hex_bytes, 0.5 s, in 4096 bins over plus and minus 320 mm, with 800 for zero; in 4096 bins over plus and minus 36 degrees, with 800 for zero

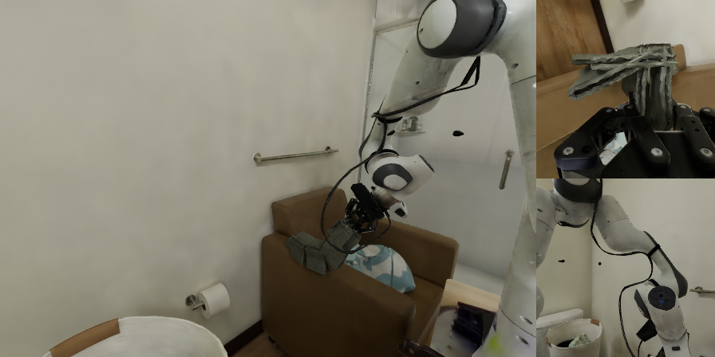R 302 382 825, -48 78 41, -31 -58 75, 36. Camera 458, 0 24 97, 100 -1 0

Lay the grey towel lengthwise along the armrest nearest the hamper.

72A7997E47AA80C929FFC
